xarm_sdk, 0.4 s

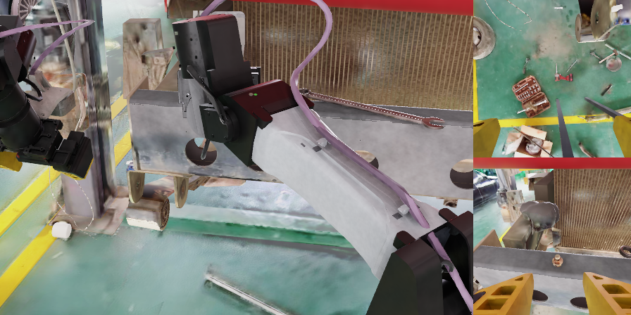R 333 15 1856, 96 18 -21, 19 -98 2, 41. L 278 270 1721, 45 -2 -89, -3 -100 1, 94. Camera -426 -185 2178, 85 21 -49, 23 -97 0
right.set_servo_cartesian([332.8, 15.0, 1855.5, 175.4, -77.6, 15.6])
right.set_gripper_position(373)
left.set_servo_cartesian([278.2, 270.2, 1721.1, 179.5, -26.7, -1.5])
left.set_gripper_position(849)

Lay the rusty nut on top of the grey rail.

right.set_servo_cartesian([329.8, 10.6, 1858.6, 176.3, -77.8, 14.4])
right.set_gripper_position(383)
left.set_servo_cartesian([278.2, 270.1, 1721.3, 179.4, -26.7, -1.6])
left.set_gripper_position(850)
